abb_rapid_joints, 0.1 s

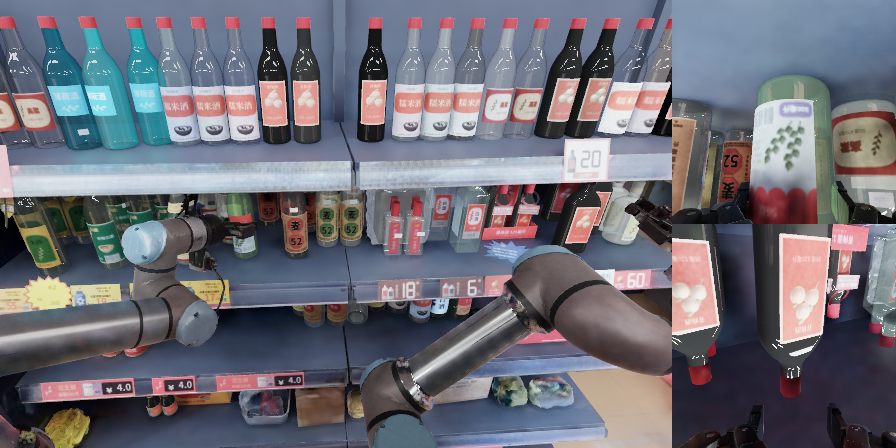R joints -7 -44 62 -161 37 -30, 275 -946 178, 84 38 37, -41 91 0, 54. L joints 38 -97 122 -186 -74 -5, 519 -25 95, 78 -55 -31, 58 82 0, 66. Camera -360 -105 538, 87 -17 -46, -19 -98 0
T_ROB_R: MoveAbsJ [-6.5,-44.4,62.3,-161.0,37.0,-30.4], vmax, fine, tool0;
T_ROB_R: g_MoveTo 54.3;
T_ROB_L: MoveAbsJ [38.1,-97.2,122.0,-185.6,-74.1,-4.6], vmax, fine, tool0;
T_ROB_L: g_MoveTo 65.8;

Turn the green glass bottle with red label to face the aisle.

T_ROB_R: g_MoveTo 53.7;
T_ROB_L: MoveAbsJ [38.0,-97.2,122.1,-185.5,-74.0,-4.7], vmax, fine, tool0;
T_ROB_L: g_MoveTo 31.6;
